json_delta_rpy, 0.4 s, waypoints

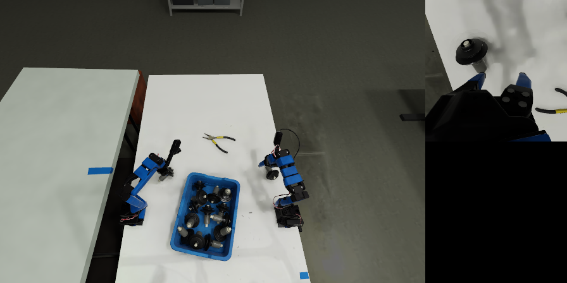R 186 -248 112, 10 4 -99, 3 100 4, 45. L 163 208 96, 5 -2 -100, -81 -58 -3, 46. Camera -183 9 954, 50 -2 -86, 1 -100 2

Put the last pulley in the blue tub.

{"right": {"position": {"x": 18.3, "y": -36.0, "z": -22.5}, "rotation": {"roll": -2.1, "pitch": 4.0, "yaw": 15.5}, "grip": 0.40}, "left": {"position": {"x": 0.7, "y": 6.3, "z": -18.6}, "rotation": {"roll": 0.5, "pitch": 0.8, "yaw": 1.9}, "grip": 0.41}}
